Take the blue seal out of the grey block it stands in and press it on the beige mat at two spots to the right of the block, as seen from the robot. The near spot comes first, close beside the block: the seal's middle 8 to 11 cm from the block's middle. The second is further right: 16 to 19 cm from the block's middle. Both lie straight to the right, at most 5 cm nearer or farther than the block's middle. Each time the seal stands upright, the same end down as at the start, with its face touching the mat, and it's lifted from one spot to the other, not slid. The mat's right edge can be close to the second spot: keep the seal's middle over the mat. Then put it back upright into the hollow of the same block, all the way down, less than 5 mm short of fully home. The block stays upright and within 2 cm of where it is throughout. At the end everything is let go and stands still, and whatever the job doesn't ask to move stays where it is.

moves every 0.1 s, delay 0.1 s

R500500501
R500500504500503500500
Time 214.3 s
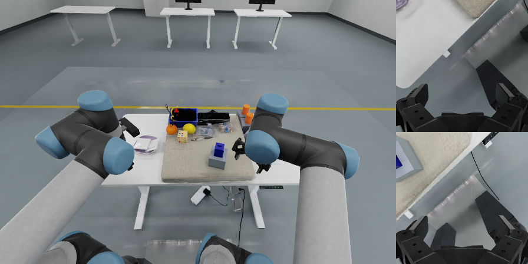C546 R550642340498600499576501435085 L427644344497600499574501433085

R499501509500506500500
R498502514500510500500
R497503519500513500500
R496504523500516500500
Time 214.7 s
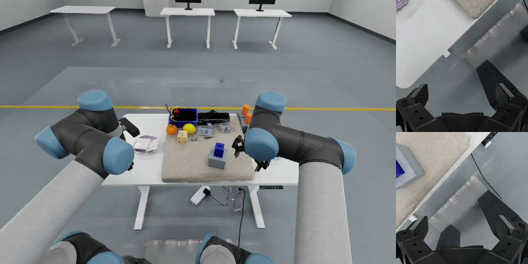C546 R549642344498600499570501429085 L427644344497600499574501433085

R494505526499518499500
R492507529499519499500
R491508531499521499500
R489509533500522500500
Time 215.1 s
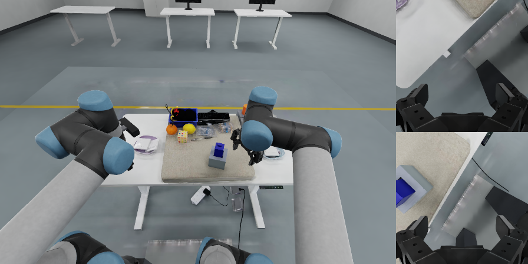C546 R547644353499600499552499415085 L427644344497600499574501433085

R488510533500523500500
R486512534500524500500
R485513534500524499500
R483514533500523499500
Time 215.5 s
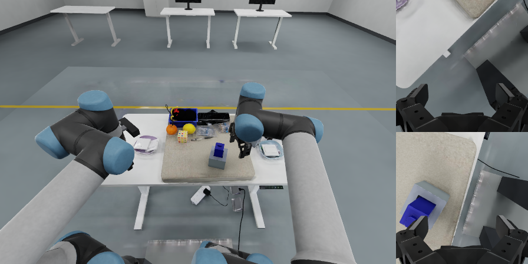C546 R543647365499600499525500403085 L427644344497600499574501433085

R482515531500522499500
R482515529500521500500
R482515527500519500500
R483514524500517500500
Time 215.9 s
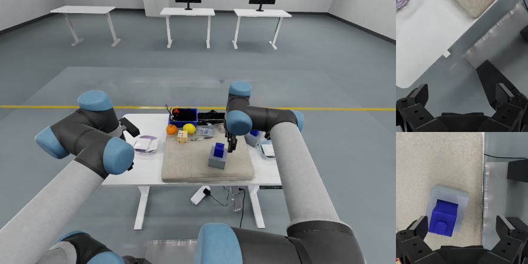C546 R536652377500600500498500400085 L427644344497600499574501433085

R485513520500515500500
R487511516500513500500
R490509512500509500500
R493506507500505500500
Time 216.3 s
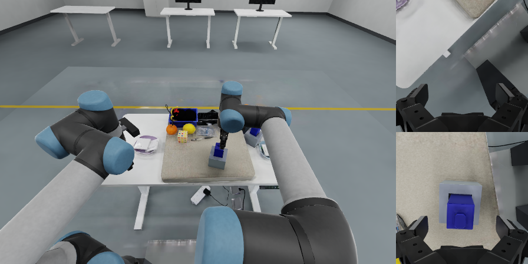C546 R531656384500600500480500402085 L427644344497600499574501433085

R497503503
hold
hold
hold
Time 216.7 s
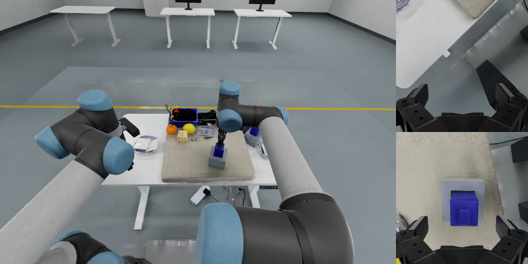C546 R530657385500600501477501403085 L427644344497600499574501433085

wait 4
R499507499
R499512499
R498517498
R498517498
R499512498
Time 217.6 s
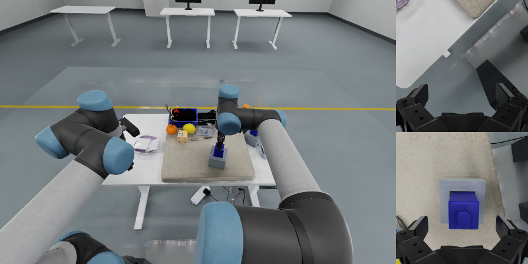C546 R529661385500600501477500403085 L427644344497600499574501433085

R500512499
R500514499
R500518499
R500518499
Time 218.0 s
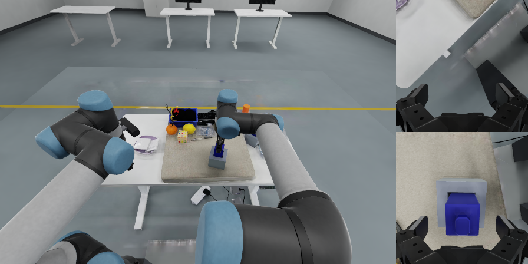C546 R529666384500600501477500403085 L427644344497600499574501433085

R500516500
R500515500
R500512499
R500510499499501500460
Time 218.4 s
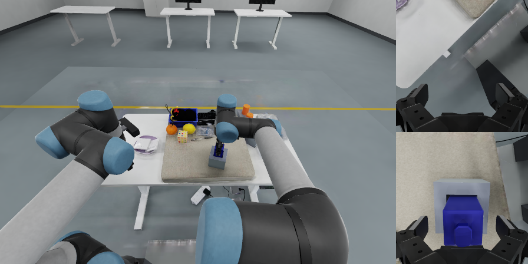C546 R529671385500600501477501403085 L427644344497600499574501433085

R500508499499501500460
R500505499500501500460
R501502499500500500460
R501500499500500500460
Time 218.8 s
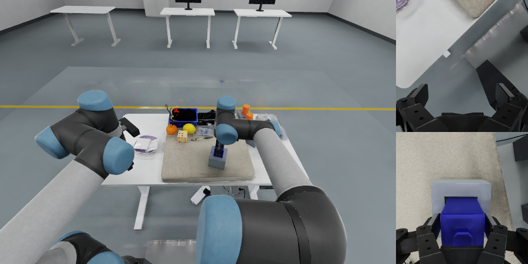C546 R529674384500600500476500403049 L427644344497600499574501433085

R500500500500500500460
R500495500500500500460
R500490499500500500460
R501479499500500500460
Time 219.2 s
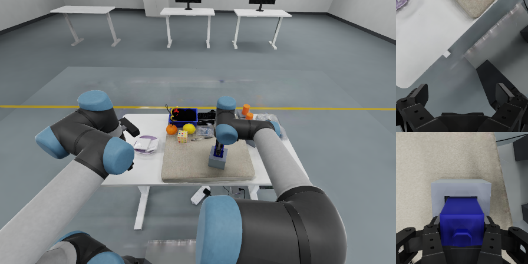C546 R529673385500600500476500403042 L427644344497600499574501433085

R501471499
R501477500
R501489500
hold
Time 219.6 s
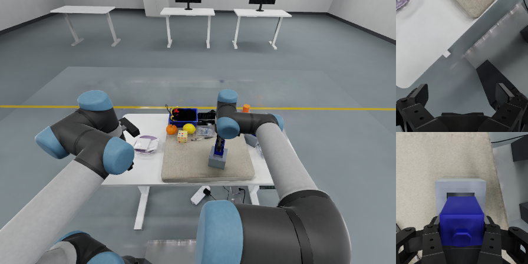C546 R529665384500600500476500403042 L427644344497600499574501433085

hold
R506499500
R512500500
R517501500
R517501500
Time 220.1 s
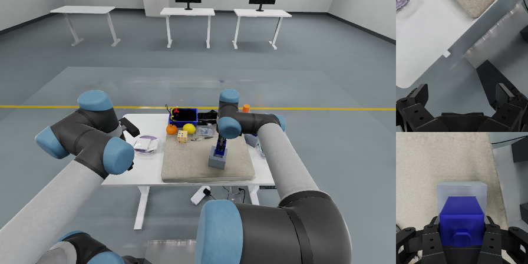C546 R532665384500600500476500403042 L427644344497600499574501433085

R517501500
R512501499
R512501499
R513501499
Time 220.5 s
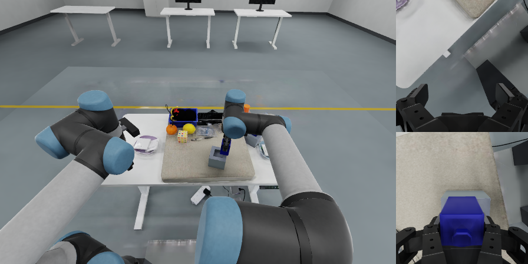C546 R537666385500600500476500403042 L427644344497600499574501433085

R517502500
R517502499
R517502500
R511501499
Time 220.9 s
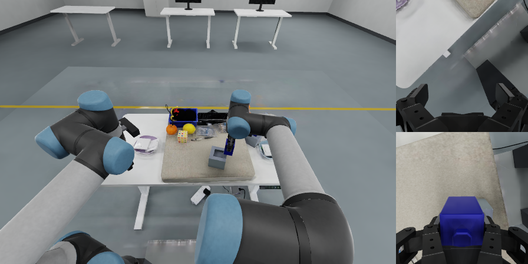C546 R542666385500600500476500403042 L427644344497600499574501433085

R511502500
R512504499
R517505500
R513505499
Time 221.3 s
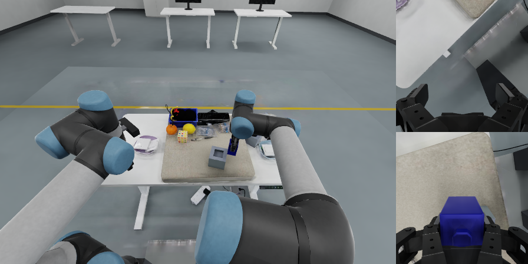C546 R547666385500600500476500403042 L427644344497600499574501433085

R511508500
R509512499
R511514500
R507510500
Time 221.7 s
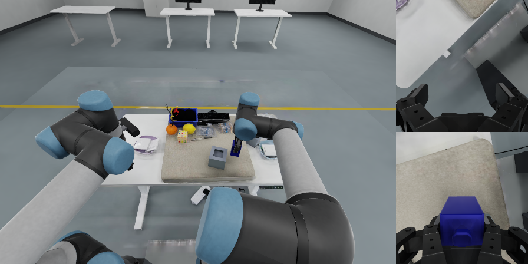C546 R551669385500600500476500403042 L427644344497600499574501433085

R505512500
R502515499
R503519499
R503519500
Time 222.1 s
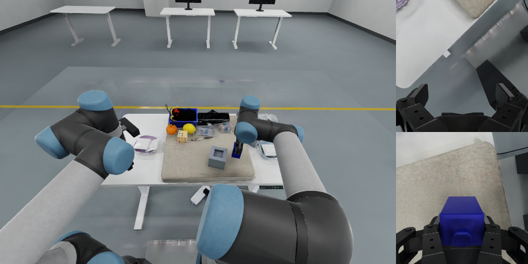C546 R553673385500600501476501403042 L427644344497600499574501433085

R502513500
R501514500
R500515499
R500519499
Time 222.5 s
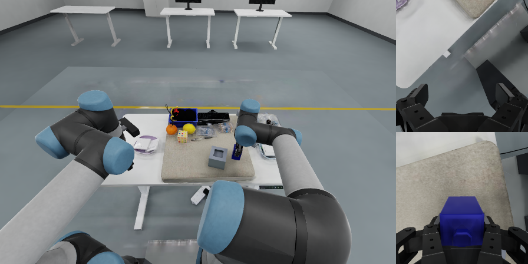C546 R553677385500600501476501403042 L427644344497600499574501433085

R500519499
R500519500
R500519500
R500519500
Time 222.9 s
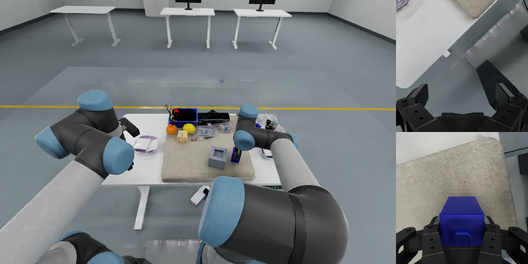C546 R553683385500600501476501403042 L427644344497600499574501433085

R500519499
R500519499
R500514499
R500510500
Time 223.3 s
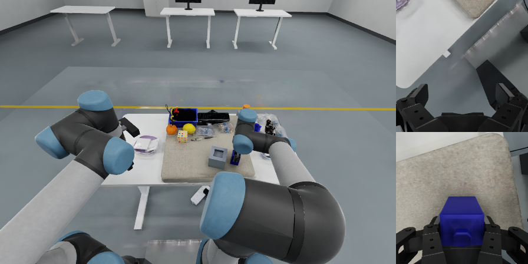C546 R553689385500600501476501403042 L427644344497600499574501433085

R500506499
R500505499
R500494499
R500483499
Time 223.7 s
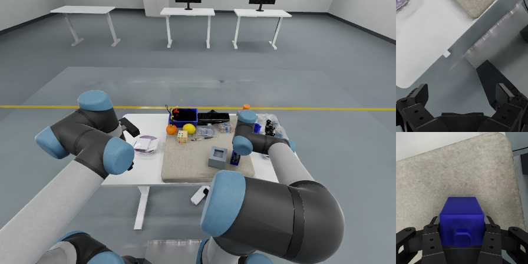C546 R554690385500600501476501403042 L427644344497600499574501433085

R518473497
R537470497
R539481497
R526493499
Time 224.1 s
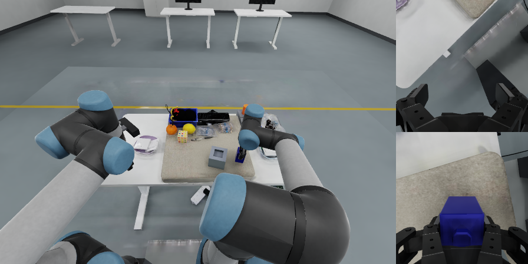C546 R561681384500600500476500403042 L427644344497600499574501433085

R516502499
R514502499
R513505499
R512509499
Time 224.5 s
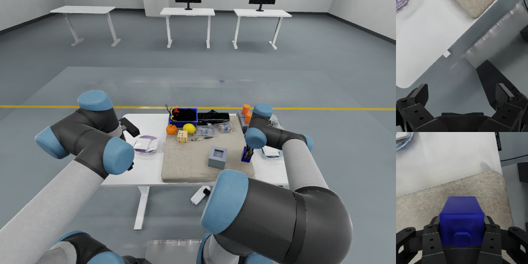C546 R568681384500600500476500403042 L427644344497600499574501433085

R512511500
R508513500
R506515500
R504517499
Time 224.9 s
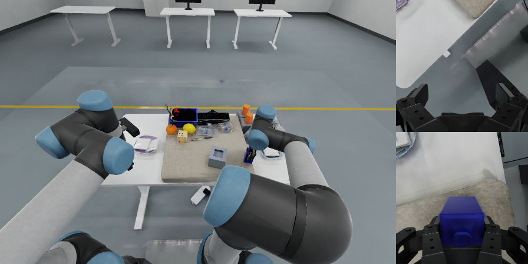C546 R571684384500600500476501403042 L427644344497600499574501433085

R503518499
R500518499
R500515499
R500510499
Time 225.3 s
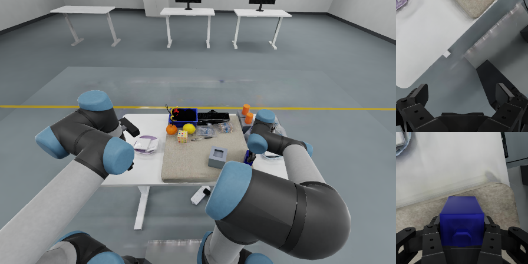C546 R572689384500600501476501403042 L427644344497600499574501433085

R500506499
R499504499
R499494499
R499483499
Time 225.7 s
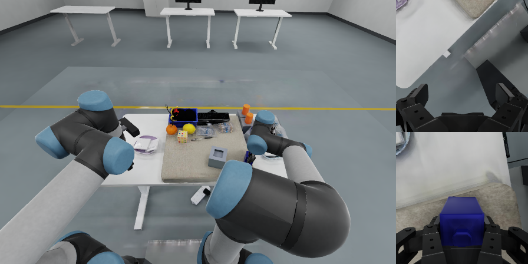C546 R572690384500600501476501403042 L427644344497600499574501433085

R488476500
R477476501
R464473501
R459468501
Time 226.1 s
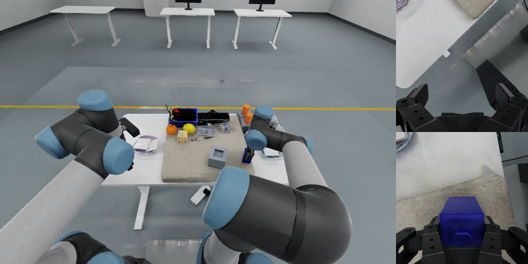C546 R567682384500600500476500403042 L427644344497600499574501433085

R455465502
R455465502
R454466502
R453467502
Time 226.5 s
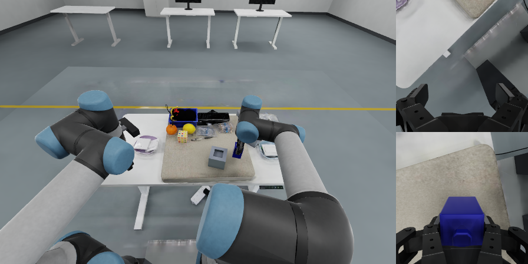C546 R552670384500600500476500403042 L427644344497600499574501433085

R452469502
R452469502
R460475501
R469480501
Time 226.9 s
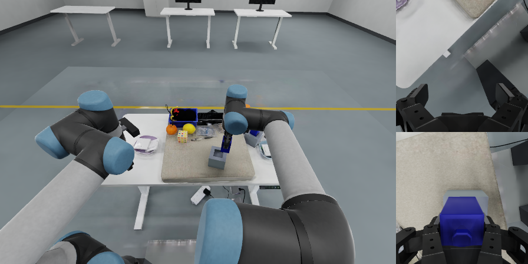C546 R535659385500600500476500403042 L427644344497600499574501433085

R484491500
R493496501
hold
hold
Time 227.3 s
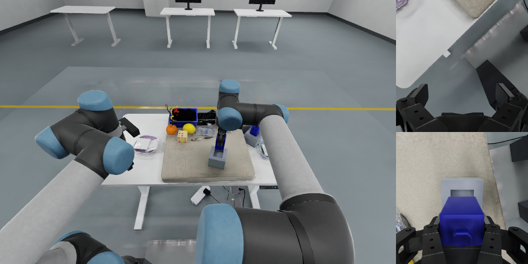C546 R529655385500600500476500403042 L427644344497600499574501433085

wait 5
R500506500
R499512500
R499517499
R499517499
R500516499
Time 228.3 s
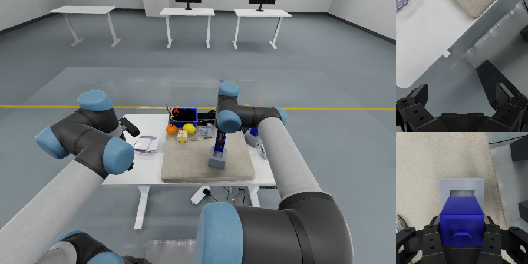C546 R529659385500600500476500403042 L427644344497600499574501433085

R500516500
R500517500
R500518500
R500518499
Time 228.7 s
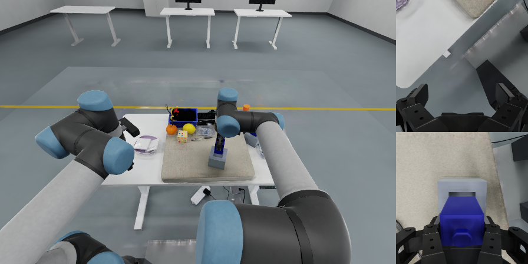C546 R529665385500600500476500403042 L427644344497600499574501433085

R500513499
R500513499
R500514500
R500512500
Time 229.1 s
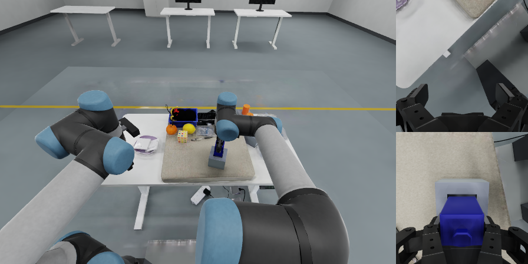C546 R529669385500600500476500403042 L427644344497600499574501433085

R500511500
R500512499
R500511499
R500507499
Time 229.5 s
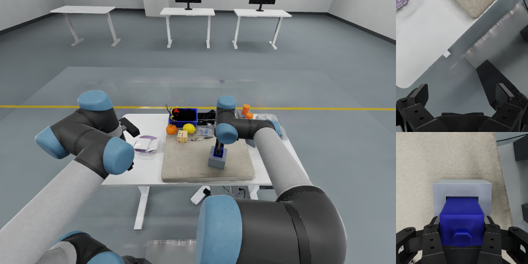C546 R529673385500600500476500403042 L427644344497600499574501433085

R500503499500500500522
R500503499499500500522
R500503499499500500531
R500502499499500500525
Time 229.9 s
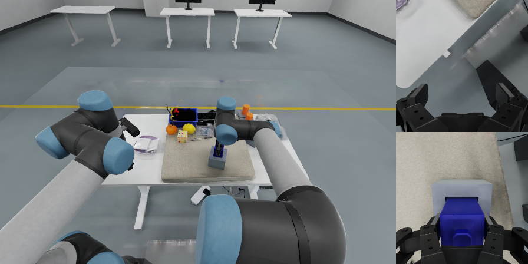C546 R529674385500600500476500403054 L427644344497600499574501433085

R500495500500500500525
R500488500500500500513
R500471500501500500512
R500458500
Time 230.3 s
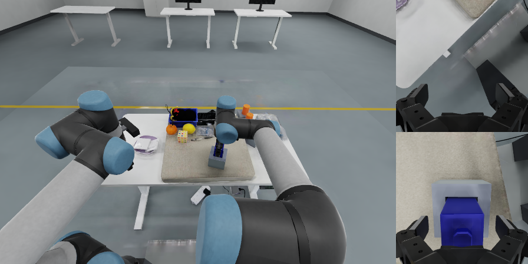C546 R529672385500600499476499403084 L427644344497600499574501433085

R500454501
R500459501
R500476500
R500487500
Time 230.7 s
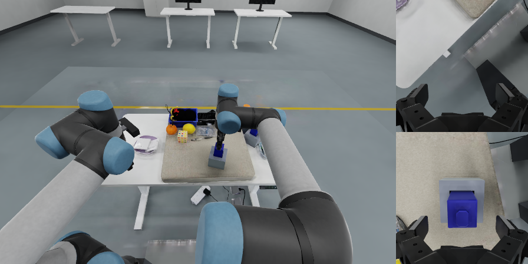C546 R529658385500600500476500403085 L427644344497600499574501433085

R500497500
R500497500
R500498500
R500498500
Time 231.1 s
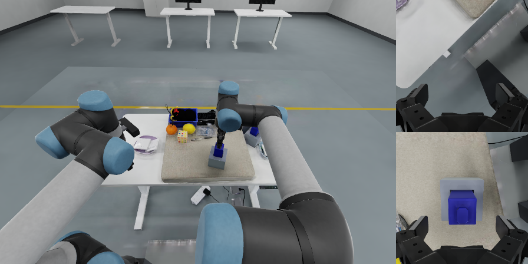C546 R529657385500600500476500403085 L427644344497600499574501433085

hold
hold
hold
hold
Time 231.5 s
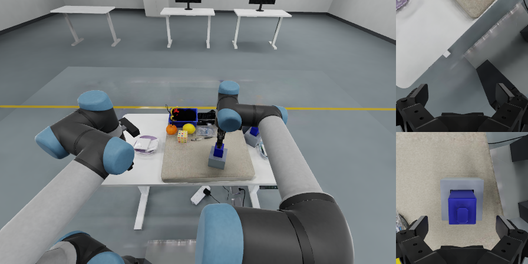C546 R529657385500600500476500403085 L427644344497600499574501433085

hold
hold
hold
hold
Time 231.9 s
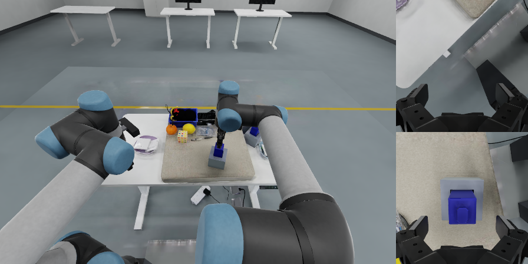C546 R529657385500600500476500403085 L427644344497600499574501433085

done
